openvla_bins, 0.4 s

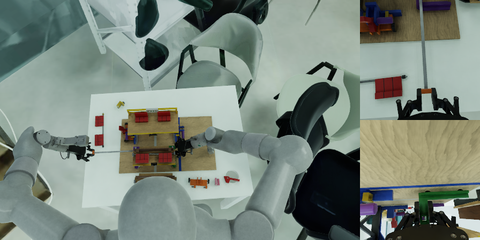R -28 146 1288, -70 32 64, 5 91 -40, 15. L -423 154 1264, 58 30 76, 5 92 -40, 17. Camera 1278, -1 -40 -92

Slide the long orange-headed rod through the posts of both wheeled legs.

128 128 128 127 128 127 0 127 128 128 128 128 128 0
